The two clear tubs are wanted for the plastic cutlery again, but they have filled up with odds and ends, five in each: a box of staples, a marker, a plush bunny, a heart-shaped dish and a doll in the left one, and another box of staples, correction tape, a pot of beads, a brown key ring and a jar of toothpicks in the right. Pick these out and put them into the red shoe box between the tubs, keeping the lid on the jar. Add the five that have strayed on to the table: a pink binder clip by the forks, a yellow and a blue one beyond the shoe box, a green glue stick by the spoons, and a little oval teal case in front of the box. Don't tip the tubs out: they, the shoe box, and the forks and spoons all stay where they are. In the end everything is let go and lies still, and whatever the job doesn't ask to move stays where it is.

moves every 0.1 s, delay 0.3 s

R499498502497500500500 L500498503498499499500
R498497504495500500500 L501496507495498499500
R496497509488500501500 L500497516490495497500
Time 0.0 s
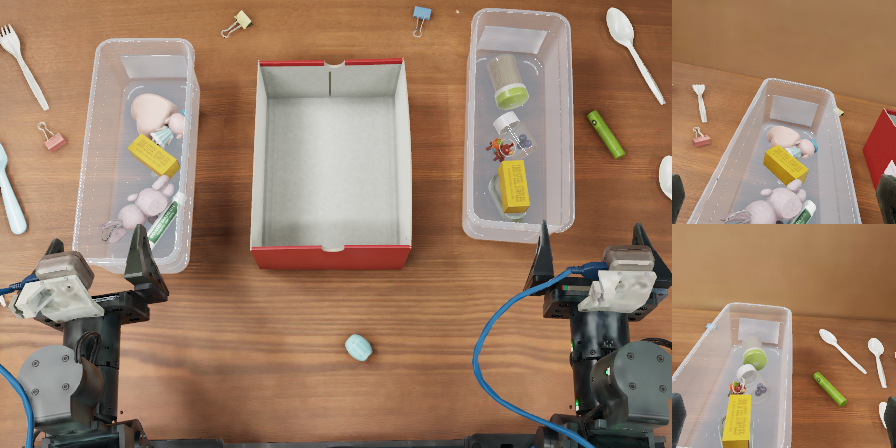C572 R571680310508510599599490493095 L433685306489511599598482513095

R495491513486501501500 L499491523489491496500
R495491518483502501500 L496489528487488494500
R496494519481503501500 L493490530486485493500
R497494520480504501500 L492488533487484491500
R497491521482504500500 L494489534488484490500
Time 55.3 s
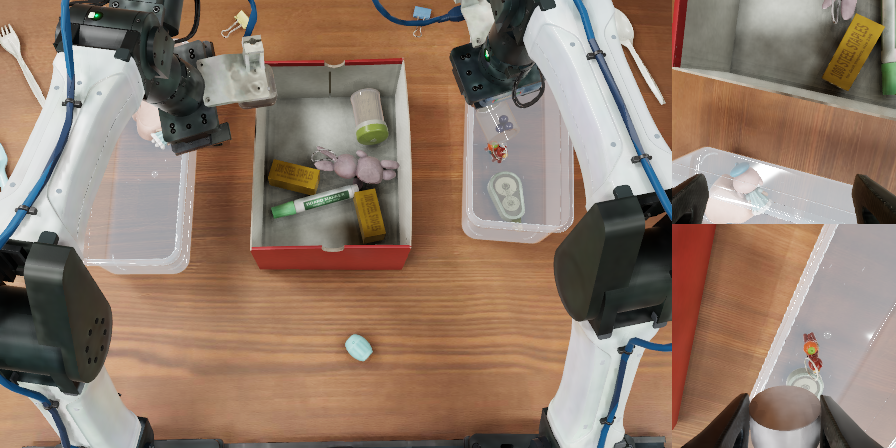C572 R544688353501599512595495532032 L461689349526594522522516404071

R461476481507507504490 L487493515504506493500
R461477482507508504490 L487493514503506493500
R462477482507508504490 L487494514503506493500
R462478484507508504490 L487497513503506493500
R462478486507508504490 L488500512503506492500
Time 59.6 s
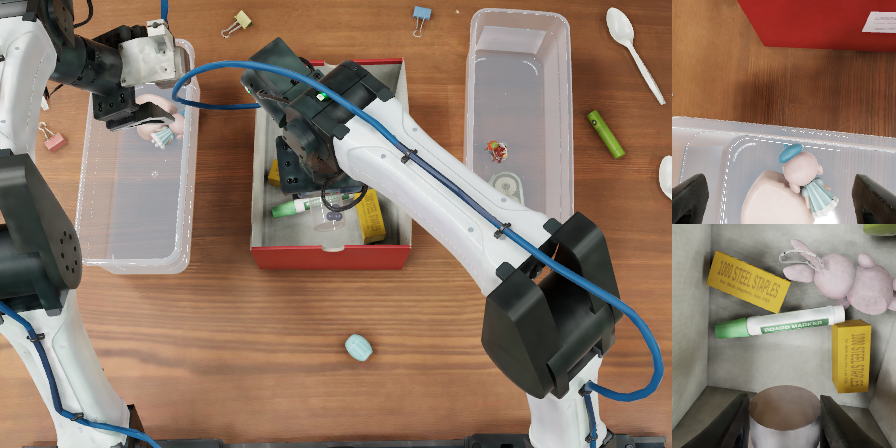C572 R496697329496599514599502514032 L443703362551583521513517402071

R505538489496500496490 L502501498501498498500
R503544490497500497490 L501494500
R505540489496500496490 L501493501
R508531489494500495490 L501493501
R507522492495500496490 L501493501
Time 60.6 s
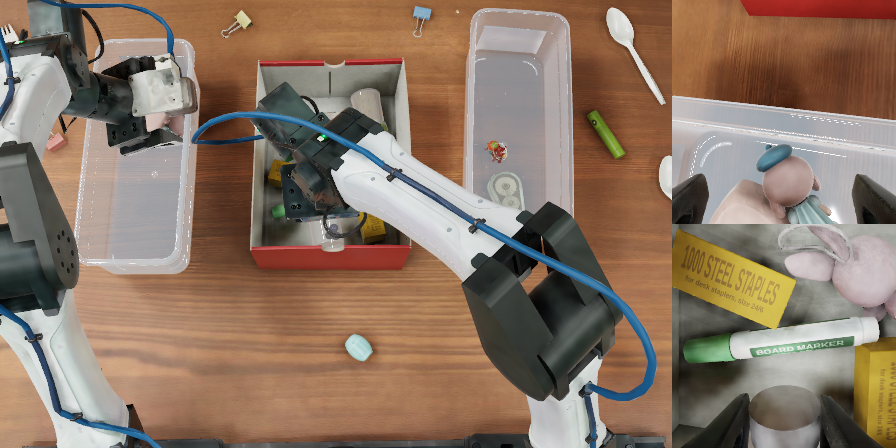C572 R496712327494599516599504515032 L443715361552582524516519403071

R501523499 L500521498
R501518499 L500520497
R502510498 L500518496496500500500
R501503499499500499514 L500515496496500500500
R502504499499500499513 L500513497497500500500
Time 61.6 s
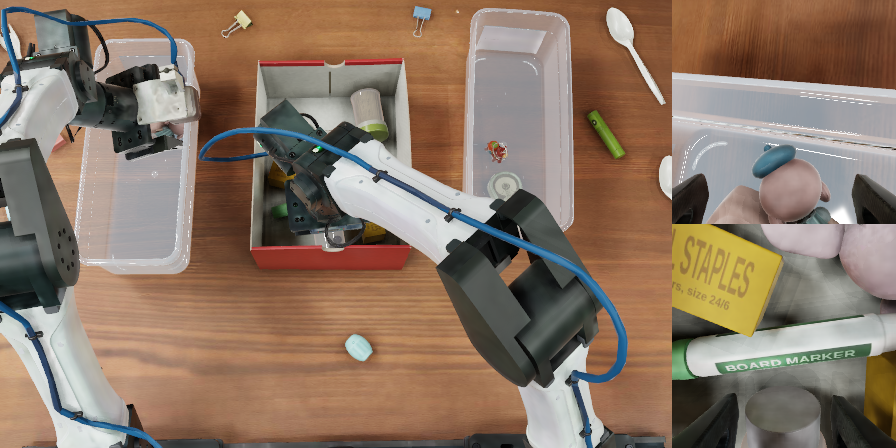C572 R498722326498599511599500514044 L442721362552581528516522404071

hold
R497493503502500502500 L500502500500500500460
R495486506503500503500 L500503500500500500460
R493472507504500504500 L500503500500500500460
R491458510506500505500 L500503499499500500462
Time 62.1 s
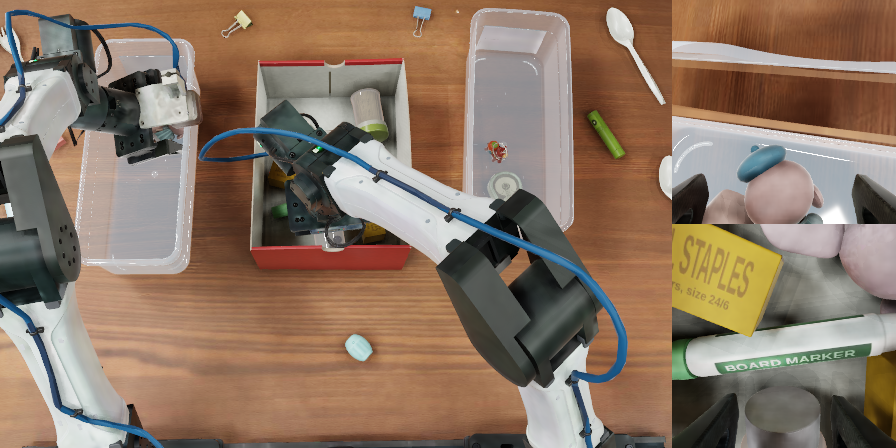C572 R498722326498599512599500514044 L443723361552581526517521404060

R488450512507500507500 L500503499499500500463
R489439513508500507500 L500502500500500500463
R492432510507499506500 L499501500
R494431508507499506500 L499500501
R503427511508498505494 L498487508504500501490
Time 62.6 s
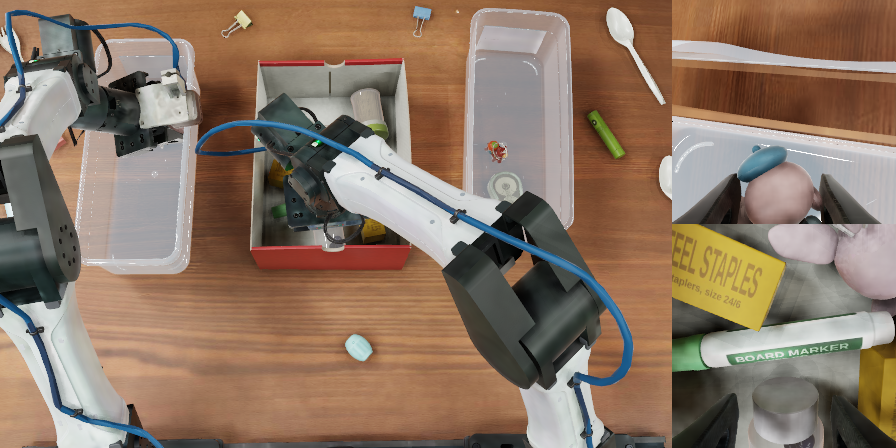C572 R497719326498599512599500514044 L443723361552581526517521404038

R514424512508497504495 L496474515508500502490
R520438513507496503500 L491460514508500502490
R525453513507496503500 L487446512508500502490
R526467508505496501500 L485436512509500503490
R524474506503496500500 L489428512511499502490
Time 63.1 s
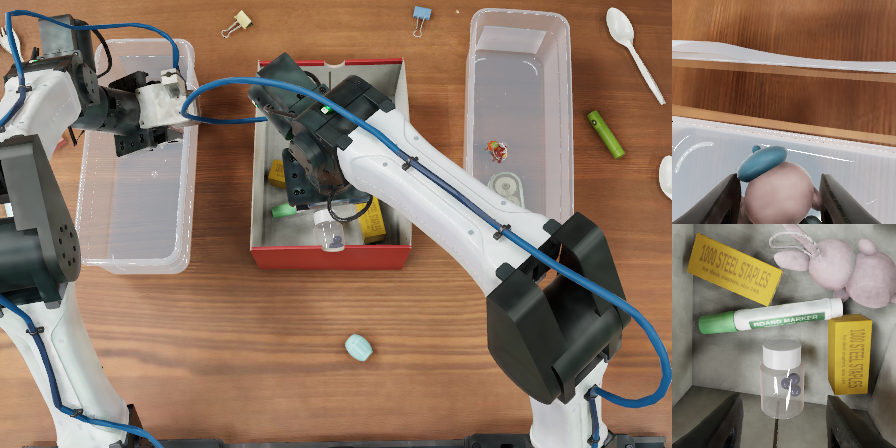C572 R498700327497599512599501515039 L443723361552581526517521404038

R524478505503496500500 L493422512512499501490
R523480506504496501500 L496422510511498500490
R524481505504496501500 L504424508509497499490
R523483505504496501500 L511426504507496497490
R520485505503496501500 L515431503507496496490
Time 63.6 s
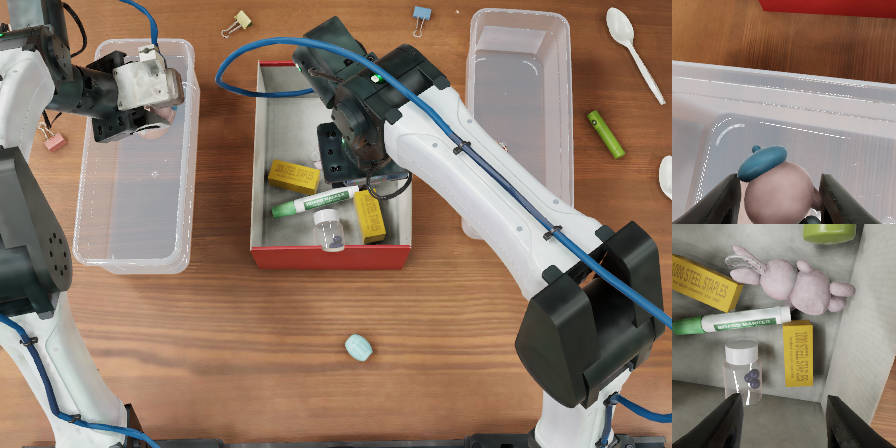C572 R509691331498599514599500517039 L439709361552582526519518404038

R522486507504495501500 L526439499506495495490
R526486508504495501500 L538447495504494494490
R528485509504495501500 L547453490501494493490
R527484509505495501500 L550462488500494492490
R526485509505495501500 L549470489501493492490
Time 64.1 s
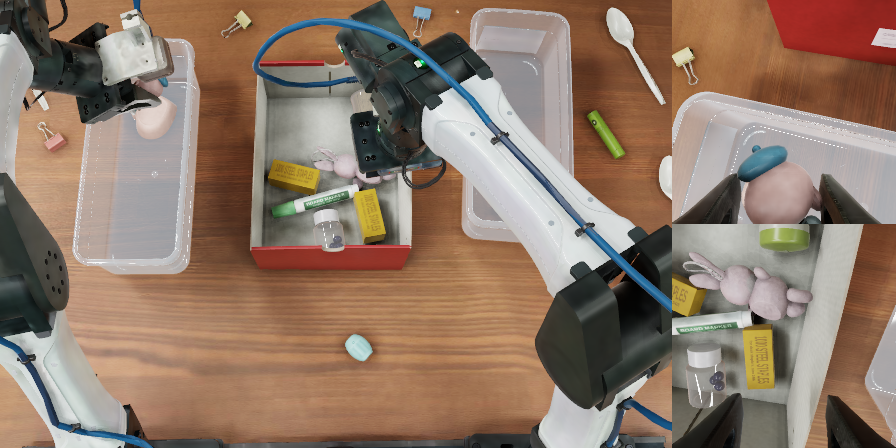C572 R519691334499599515598498519039 L441693360552580529527517405038

R526486509504495501500 L549474489500493492490
R526486512504495501500 L550475487500493492490
R525487514504495501500 L550475488500493493490
R522488516505495501500 L548476488500492493490
R522488517505494501500 L546477488500492493490
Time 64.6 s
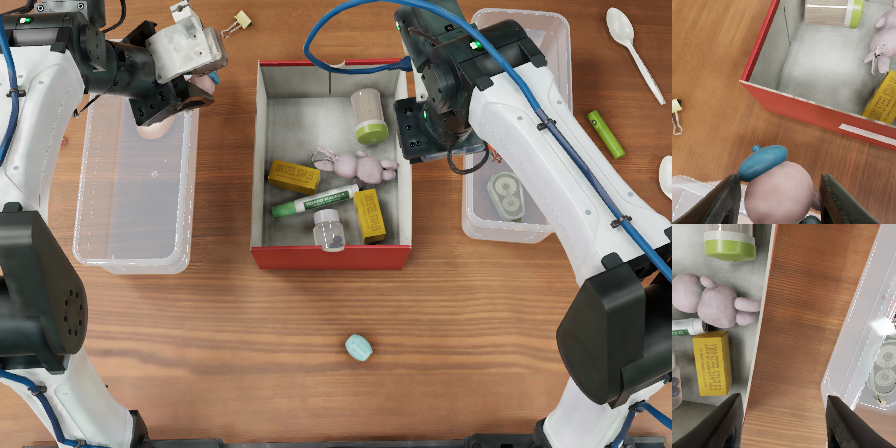C572 R530691338500599515598497520039 L457688357555577531534513407038

R523489516504494501500 L545478488500491494490
R523489517504495500500 L544478488500491494490
R523492516504495500500 L544478489500491494490
R523495514503495500500 L544478489500491494490
R524497512502494500500 L542479489500491494490
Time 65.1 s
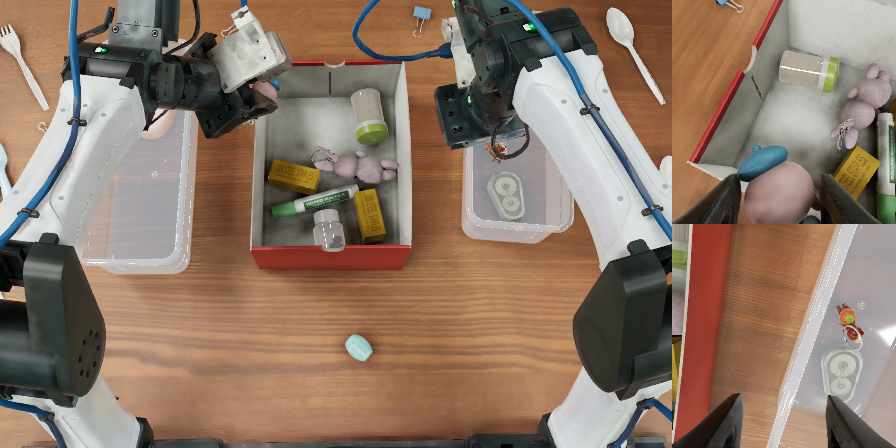C572 R542690343500599516597496523039 L479688354560573534542508410038

R523503510501494500500 L540486490499491495490
R520507510501494500500 L537492491498491495490
R517509507501494500500 L533496493498491496490
R513509503499495500500 L524496495498493497490
R508510500499496500500 L517501496499493497490
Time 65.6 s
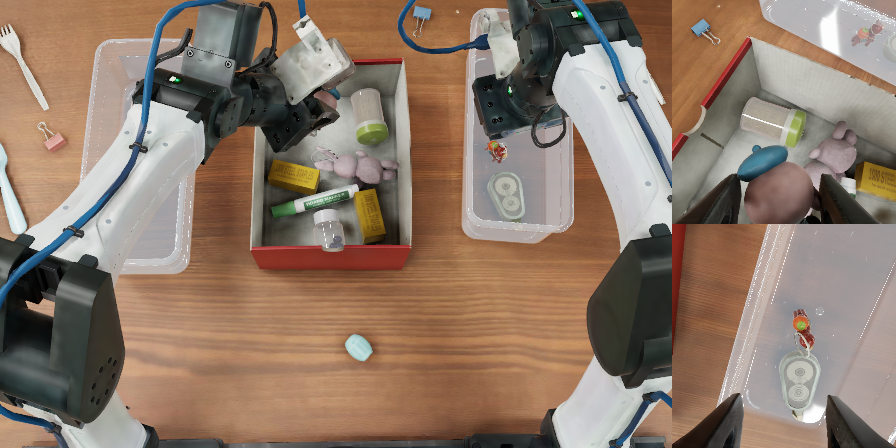C572 R552692347501599516597495525039 L495688351562570536549502413038

R504510501500496501500 L514506498500494498490
R502509500500497501500 L512510496499494498490
R502507500 L512508496499495498490
R501506500 L510506497499496499490
R501506500 L510504497500497499490
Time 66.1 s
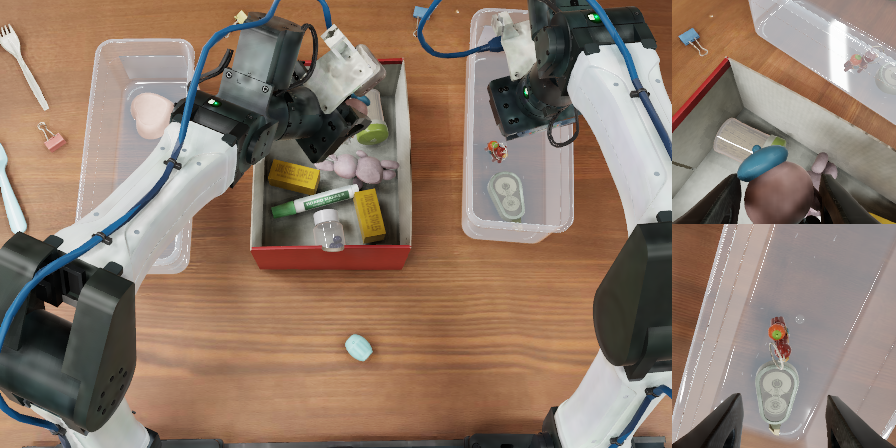C572 R557696349500598517596495528039 L505691349562567540556497417038

R501506500 L510502498
R501505500 L509503497501498499490
R502505500 L509503497501497499490
R501504500 L508502497
R501502499 L507499498
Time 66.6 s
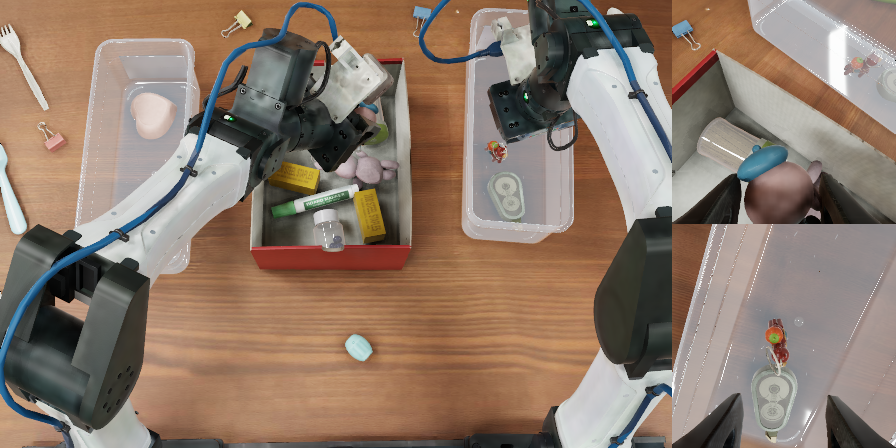C572 R558698349500598518596495529039 L508695349562566542560494420038

L505496499
L505495499
L505494499
L505494499
L504494499
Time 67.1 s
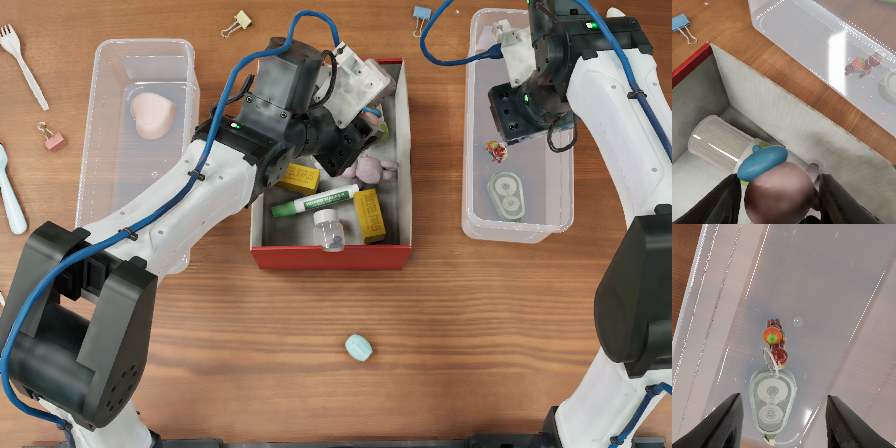C572 R558700349500599517596495529039 L509697348562566543562493422038

L502494500
L501494501
L501494501
L501494500
L501494500
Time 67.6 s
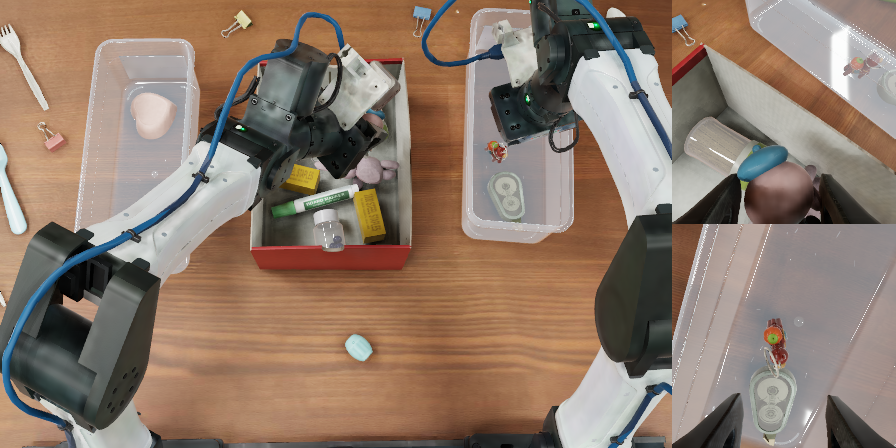C572 R558700349499599517595495530039 L510697348561566543562494422038

L501495500
L500495501
L500495500
L500495500
L500495500
L500496500
L500497500
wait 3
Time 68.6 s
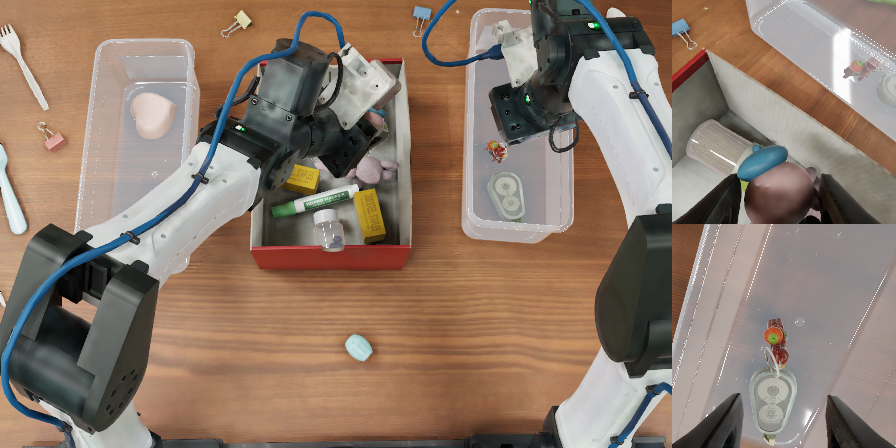C572 R558700349499599517595496530039 L510696348561566544562495422038

R498514501498500503500 L500512501
R496527501496501507500 L501525501500501499490
R495538500494501508500 L501539499
R494543498494501508500 L501553496495502502490
R494528498496500505500 L500550494493502503490
R495513498497500503500 L499540492493502503490
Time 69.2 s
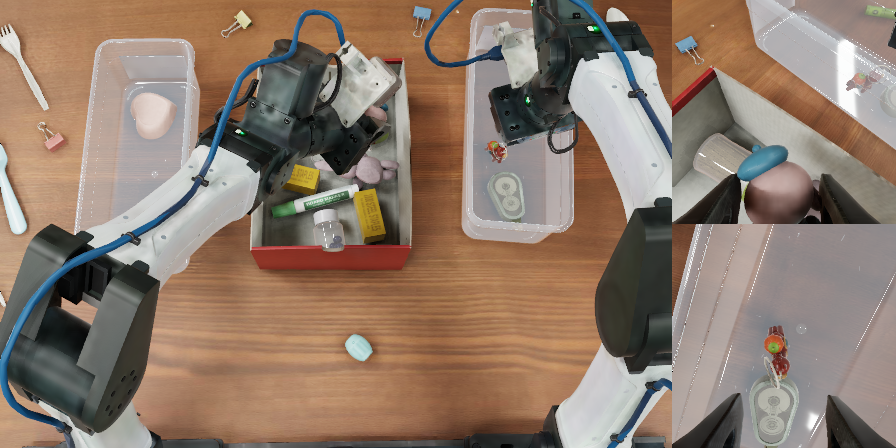C572 R558704350496599517596499529039 L511695350563561547562497421038

R496503500 L500526494495502502490
R497502501 L501520495496502501490
R498502501 L501521495495502502490
R498502501 L501522494495502502490
R498517501 L500529496496501502490
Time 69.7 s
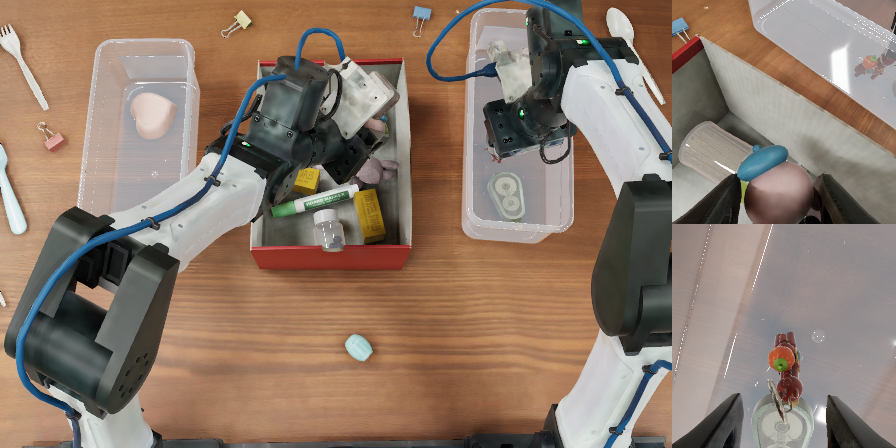C572 R557712349492599512596504529039 L511703350563562547562497421038

R498531501 L500531497
R499528496 L500523497
R500523493497500500500 L499513497
R499515497 L500503499
R499510499 L501501501500501500514
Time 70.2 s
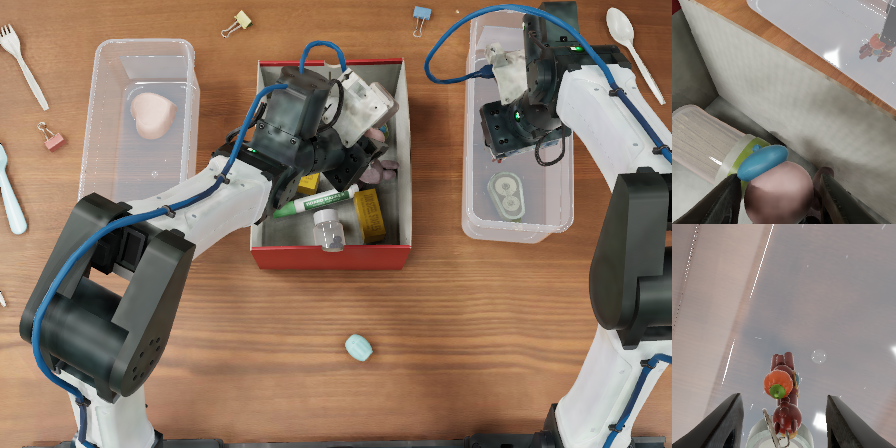C572 R557718351491599514596505529039 L511711349563564544561495421038

R499507496 L501501500500501500513
R500504497 L501501501500501500511
R500503498
R500502498
R499502498
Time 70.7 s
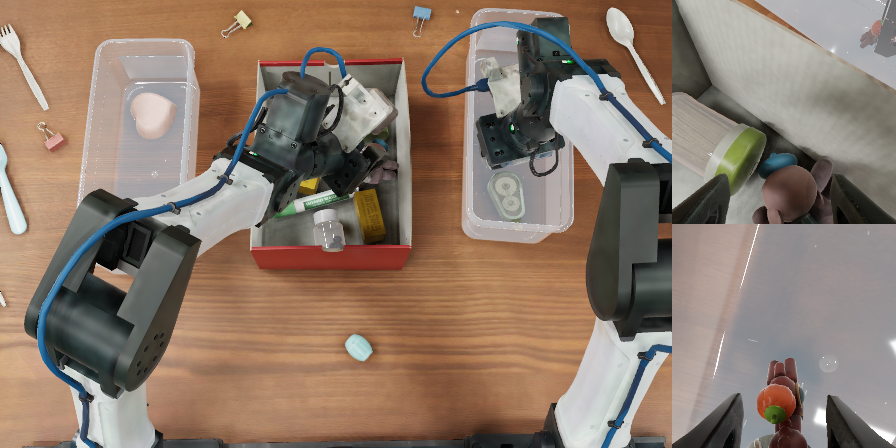C572 R557723350491599513596505529039 L511712348563565543561494421049

R499502498499500500461 L500498502
R500502498499500500461 L500498502
R500502499499500500482 L500498502
R500502499499500500482 L500498502
R500502499499500500482 L500498502
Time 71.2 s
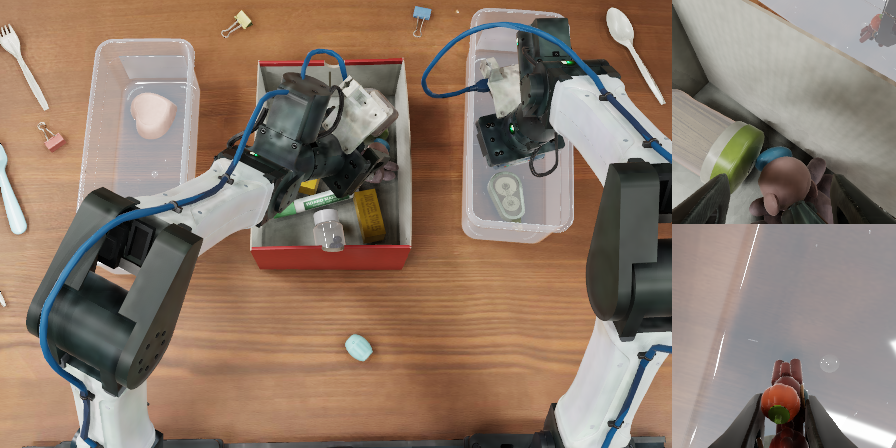C572 R557723350491599513596505529018 L511713348563565543560494420049

R500502499 L501490504502499499500
L503483507504499498500
R500500500 L504468509506499497500
R500499500500500500490 L505456511507499496500
R500498501 L505449511508499496500
R500486509504500500490 L501431509507495497500
R500474516508500500490 L497419507506491498500
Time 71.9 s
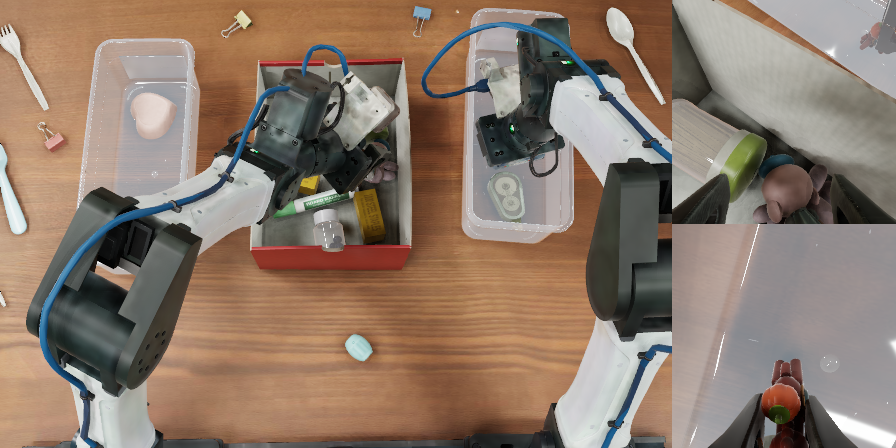C572 R557723350491599513596505529018 L512712349563564543560494420049

R499460515508500500490 L489431515505488500500
R499445514508500500490 L483450523503486501500
R500435516510500500490 L477474524500486502500
R499427517512500501490 L474485525499487502500
R498424515512500500490 L471486529500487502500
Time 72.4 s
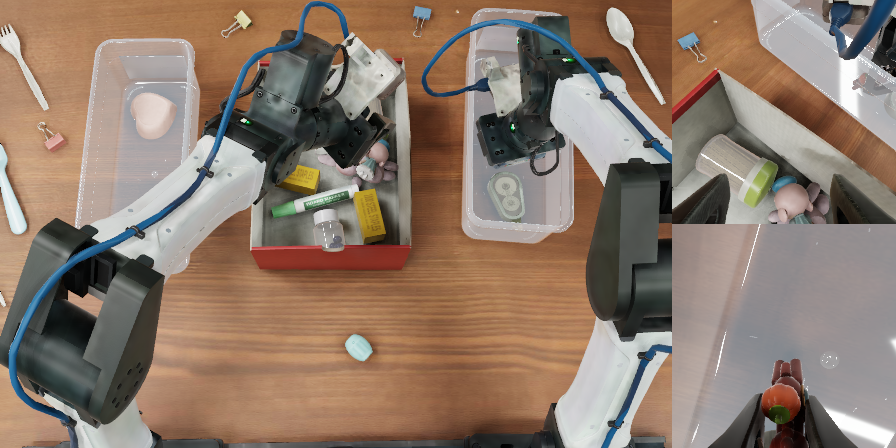C572 R557721349491599511596506529018 L511693352560564547564496423049

R497426513511500500490 L472489529500488502500
R493428509511500500490 L472495528500489502500
R487430507511500500490 L471498528500490502500
R484433504511500500490 L472499526499490502500
R476438503511500500490 L469498529500490502500
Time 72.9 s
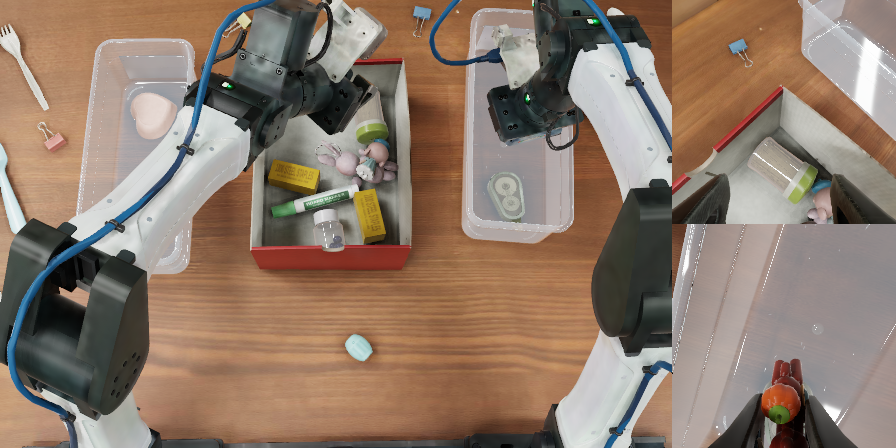C572 R557706350491599511596506529018 L505687359554567552571497430049

R471443499510501500490 L467497533500490502500
R478454500509502500490 L474498525500492502500
R476463499509502500490 L472499525500492503500
R473469498507503500490 L471499527500492503500
R465475495506502500490 L465497534501490503500
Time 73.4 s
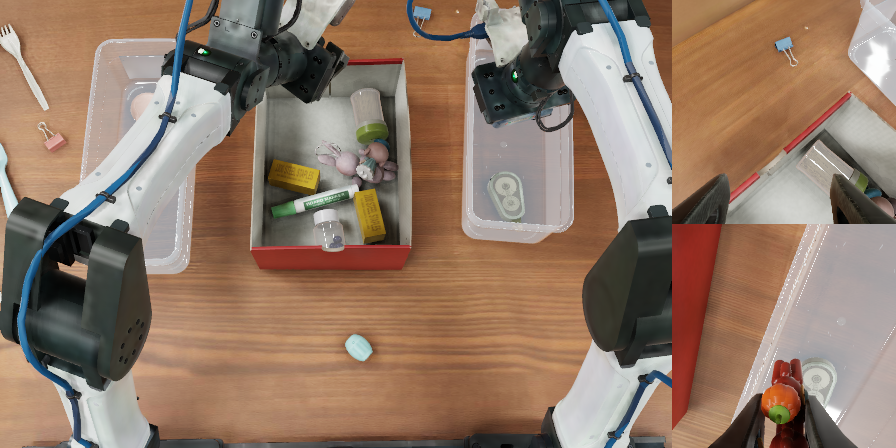C572 R548690348490599512595506530018 L495687369547569556578497438049

R462481496505502500490 L460498536500489504500
R462483496505503500490 L460499536500490504500
R461483496505504500490 L461498536500490504500
R461483497505504499490 L462499535500490504500
R461484497505504499490 L463501535500490504500
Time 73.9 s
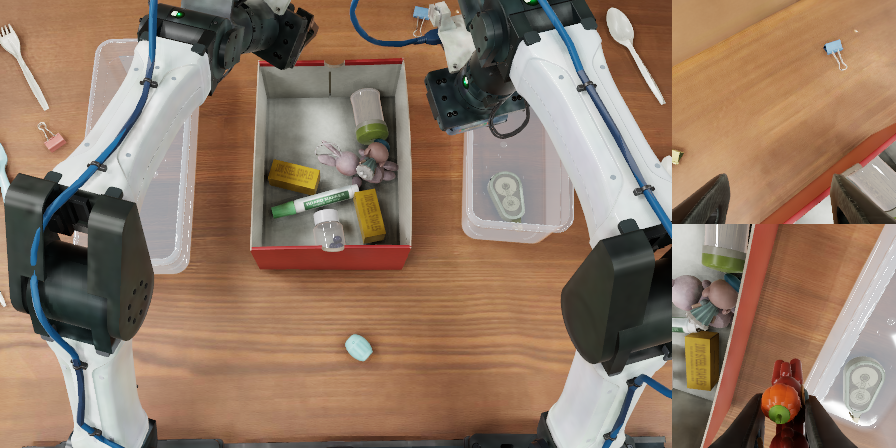C572 R536688345489599510595507531018 L486687379541571558583497444049

R461485496505504499490 L463502535500490503500
R461486495504504500490 L464511532499490504500
R461486495504504500490 L465518530499490504500
R465493494503504499490 L471527525498490504500
R470497494503504498490 L477530519497491503500
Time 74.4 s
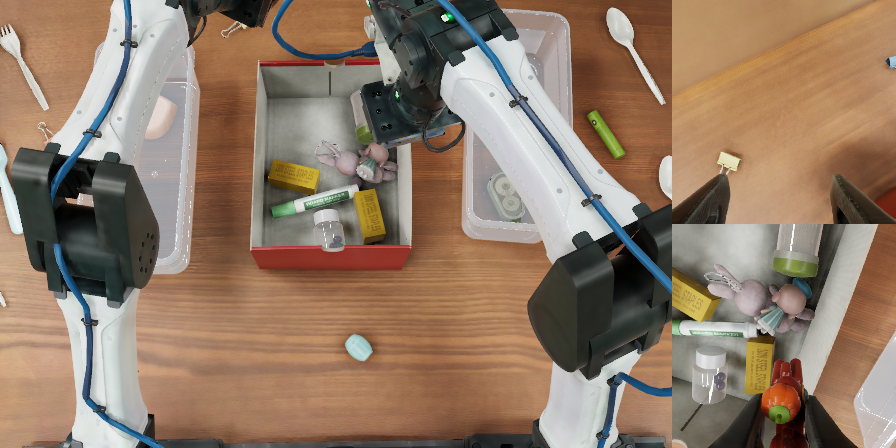C572 R519687341490599510595507530018 L474687392533573560588499452049

R479497496503503498490 L481525513497492503500
R485498500504503499490 L484520509498492502500
R489498503505503500490 L485515508499492501500
R491499503505502500490 L486513508499493501500
R493502501504501499490 L487515507499493501500
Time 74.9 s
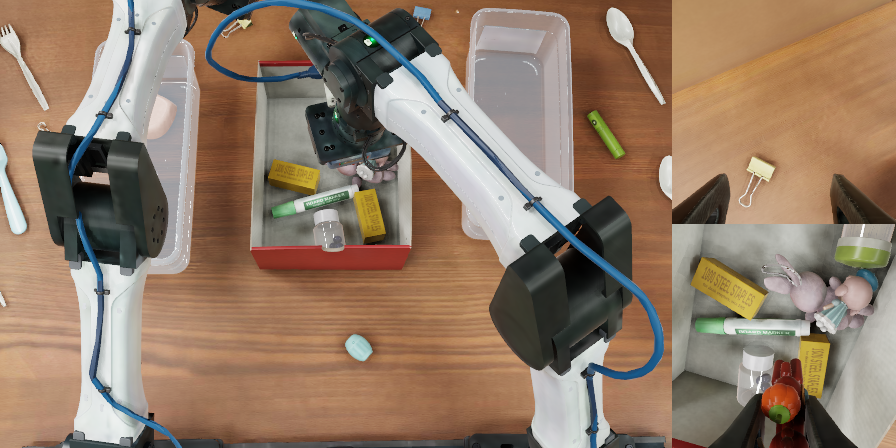C572 R504691335492599507595506529018 L467697401527576559591500459049

R495504500502501498490 L487514506499493501500
R496502501503501498490 L487510505499493501500
R497502501503501498490 L488510504499494501500
R498502502504500499490 L490512504499494501500
R498503502503500499490 L490512504499494501500
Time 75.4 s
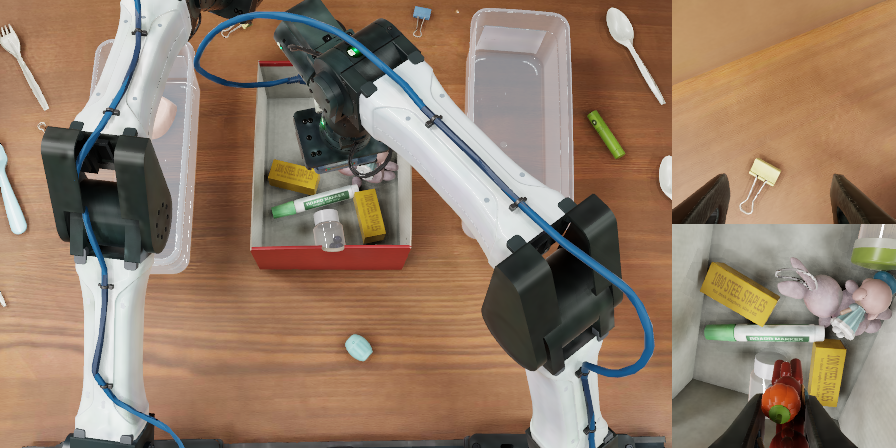C572 R501694335492599508596506527018 L466703402524577559592501461049

R499501502503500499490 L490511503499495501500
R499497502504500499490 L491509503499495501500
R499496502504500499490 L491507502499495500500
R499494502503500499490 L491506502499495500500
R499493502504500499490 L491505502500495500500
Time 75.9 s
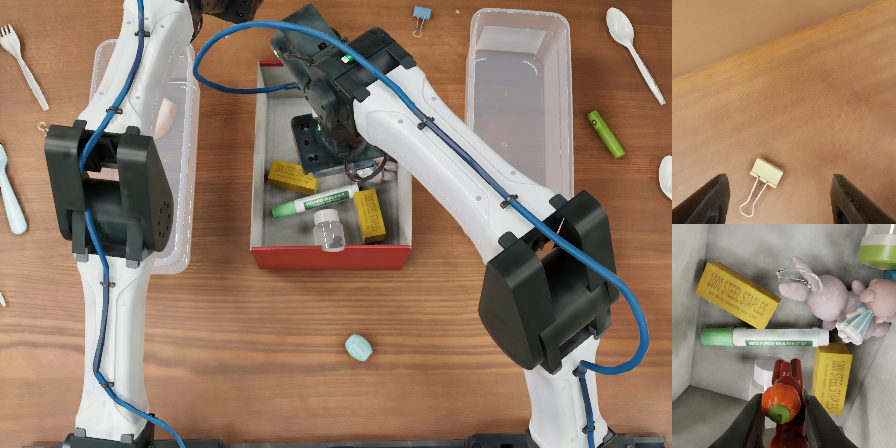C572 R500697335492599507596505527018 L466705403523578559593501462049

R499493503504500499490 L491504503500496501500
R499493502503500499490 L491506500498496501500
R500493503 L492507499498497501500
R500493503 L495505499
R499493502 L498502500
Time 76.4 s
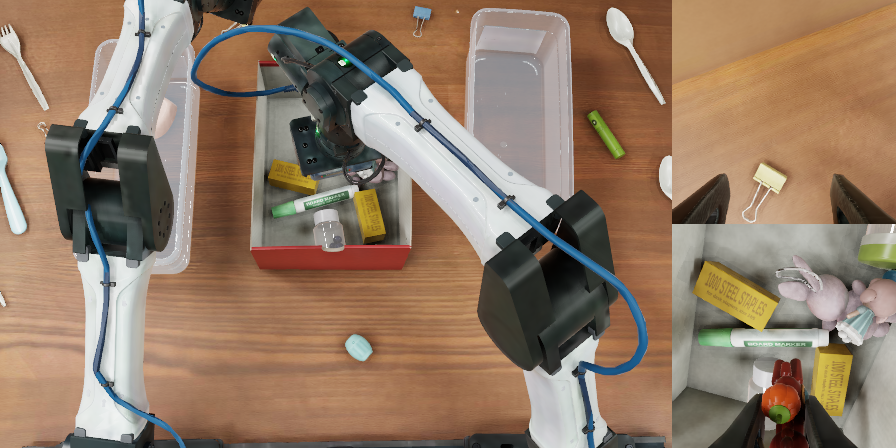C572 R500697334494599508596504527018 L465705404522577560593501464049

R499494502
R498494502
R498494501
R499495501
R500497500
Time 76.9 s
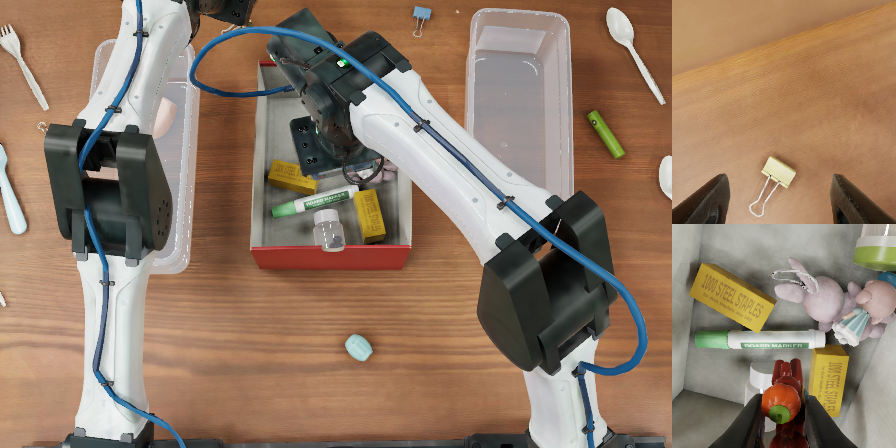C572 R500697335495599509596503527018 L463707404520578560594501467049

R500498499
R500498499
hold
hold
hold
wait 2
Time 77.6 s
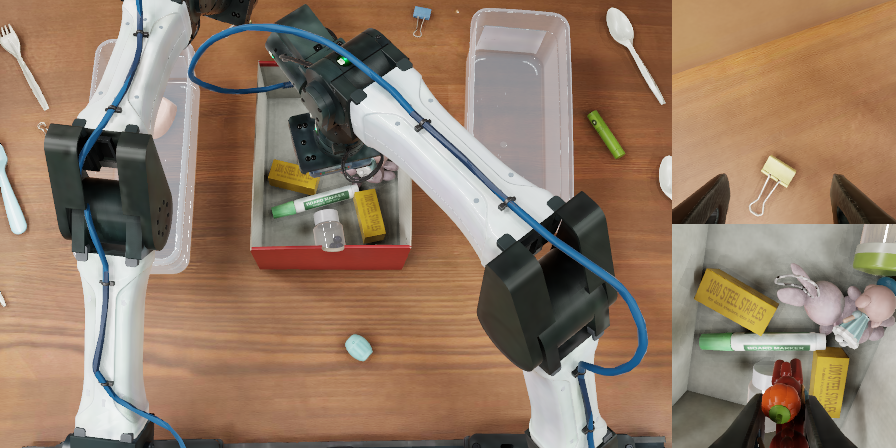C572 R500696335494599510596503527018 L463707404520578559594501467049

R500510500 L499513502
R500522500 L497526504
R502534499 L496540502
R505542495497500498490 L496549500
R506543495497500498490 L496544498
R506545495497500498490 L496536498
R507536493496501498490 L497519499
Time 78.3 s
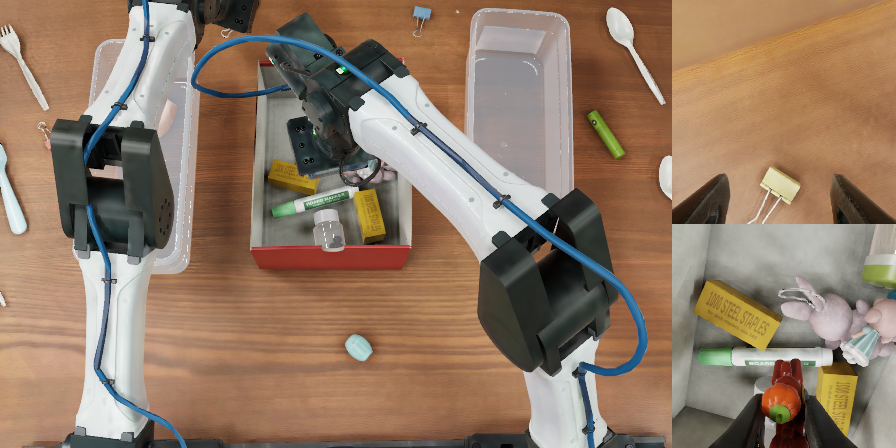C572 R499700337492599513596504527018 L463712405520576561594502467049

R508527493496501497490 L497507500
R507521494496500497490 L497501501
R506519495496500498490 L497501500
R506519495496500497490 L498501500
R506519495496500497490
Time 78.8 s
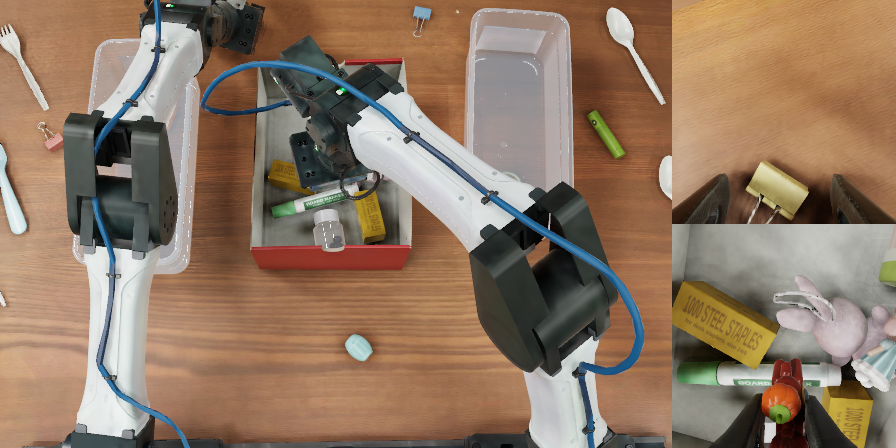C572 R499709337491599514596505527018 L463725405520578559594501467049

R506526496496501498490 L500503500
R505533497497501498490 L501506500
R504526497497500498490 L501506500
R503515497 L501505499
R501506500499500500514 L500506498499500500460
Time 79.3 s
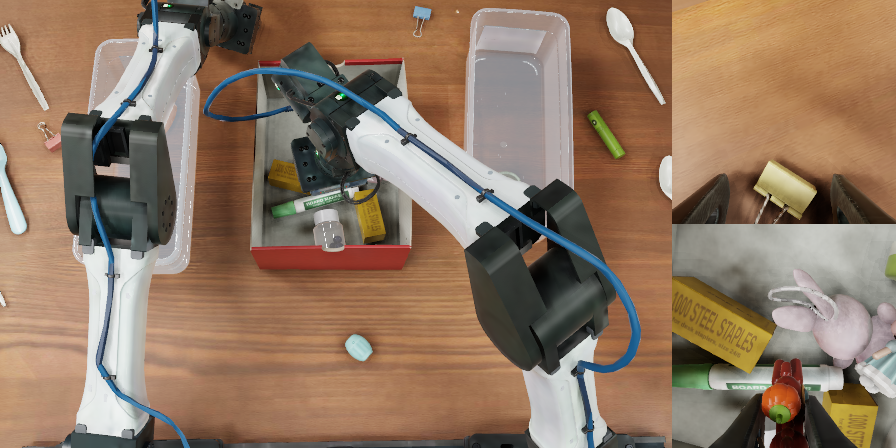C572 R499711336492599513596504527018 L462726405520578560594501467049

R501504500500500500513 L500506498499500500460
R502504499499500500510 L500506498499500500472
R502504499 L500506497499500500473
R501502500 L500506497499500500473
R501502500 L500506497
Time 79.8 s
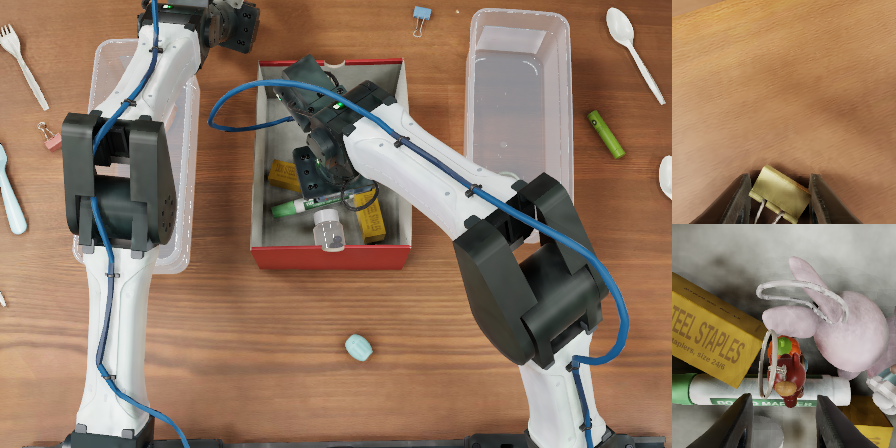C572 R499717335493599511596504527030 L462726406520577560594501467028

R501502500 L500505496
R501502500 L500505496
R499495503501500501500 L500503497
R497487506503500502500 L500501498
R494467509505500503500 L500487503502500500490
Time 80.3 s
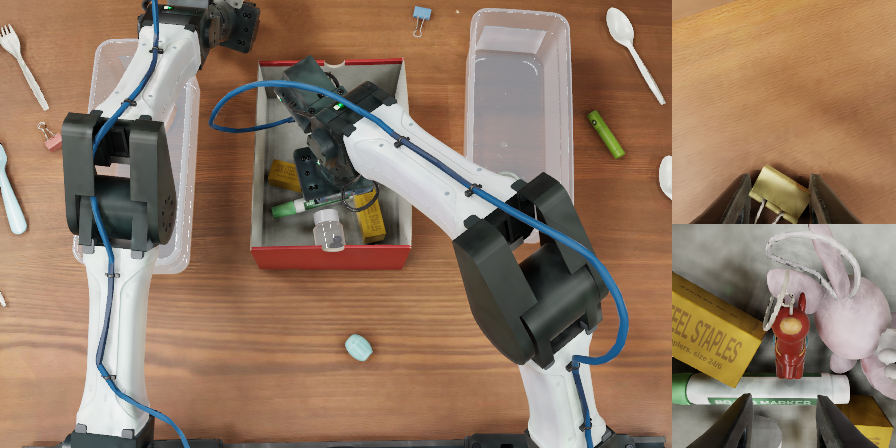C572 R500717335493599511596504527030 L462726406521576561594501467028

R491448511507500505500 L501472508505500500490
R493428512508502506500 L501450509506500500490
R497416510507504506500 L501429510507500499490
R497429510508504506528 L502429513509500499490
R495450511509504506528 L502431518513500499490
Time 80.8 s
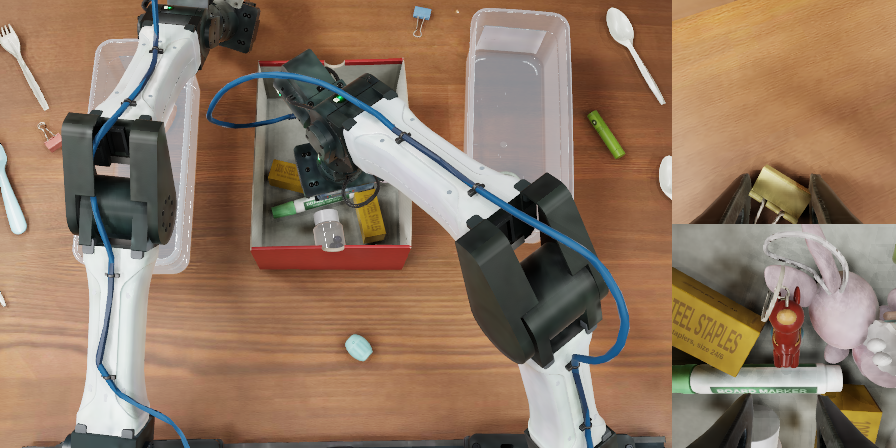C572 R500714335494599510596503526030 L462726406521577560594501466028

R508459504505505503513 L503424508511497499490
R509466501503504502500 L502428506510497499490
R505467506505503504500 L502427510512497499490
R511457505506505504500 L504417504510495499490
R509459503505504503500 L504426502509495499490
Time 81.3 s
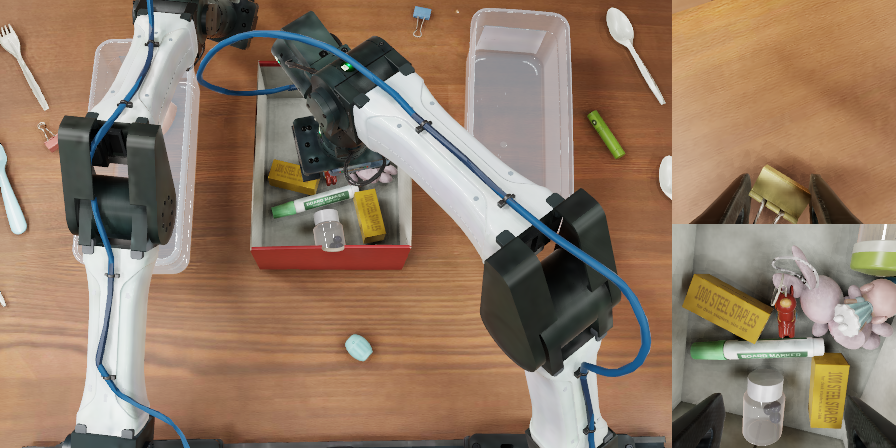C572 R501699336494599511597504524057 L462722404520580556594500466028

R504461505507503505500 L504428509512496499490
R508467505506503504500 L504418508514492499490
R508473502505502503500 L505425507513493499490
R515474501504503502500 L507416501513490499490
R511475499504502502500 L508426500512492499490
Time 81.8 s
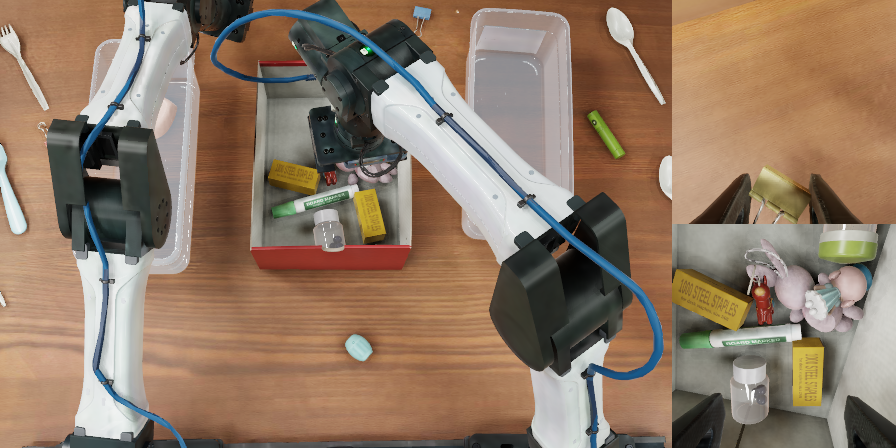C572 R506695336495600509598503520057 L461715401517582555595500470028

R516477497503503501500 L509426495510490499490
R523479496502503501500 L510428485509486500490
R530480496502504500500 L511427477509482500490
R523481497502502501500 L511431484511486500490
R513482497503500501500 L508437492511489499490
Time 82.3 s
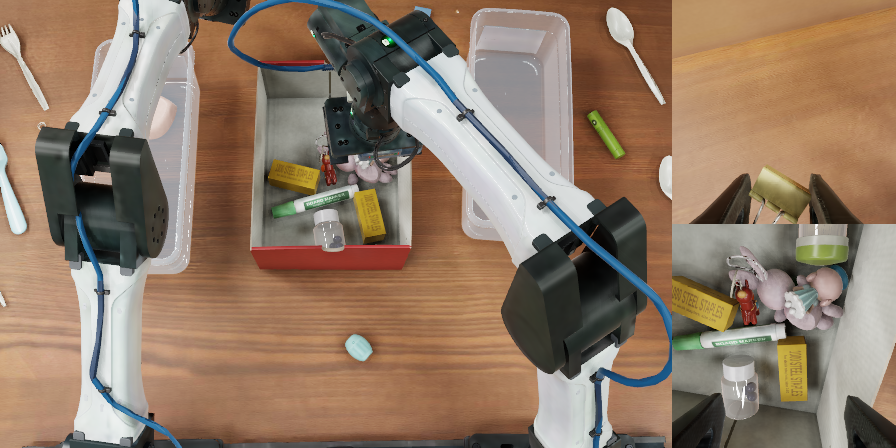C572 R511692337496599509599503516057 L461703399511580559598502479028

R517485496502500501500 L506446485510486499490
R526486496502501500500 L508451472508482499490
R534485497502503500500 L516450464509480499490
R535484498503503500500 L520446464512479499490
R533484498503502500500 L517449465513478499490
